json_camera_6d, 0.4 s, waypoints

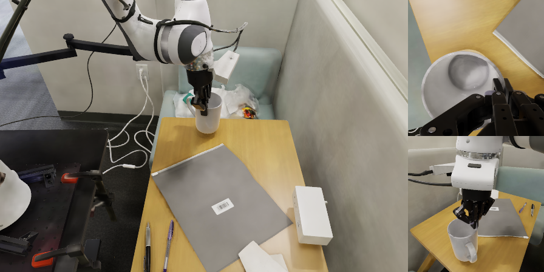R 2 -79 907, 10 73 68, -32 67 -67, 6. Camera 713, 0 -71 -71
{"arm": {"position": [0.002, -0.079, 0.907], "rotation": [0.943, 0.145, -0.298, -0.316, 0.667, -0.674], "gripper": 0.006}}

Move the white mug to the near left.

{"arm": {"position": [-0.018, -0.076, 0.901], "rotation": [0.991, -0.076, -0.113, -0.026, 0.708, -0.706], "gripper": 0.000}}
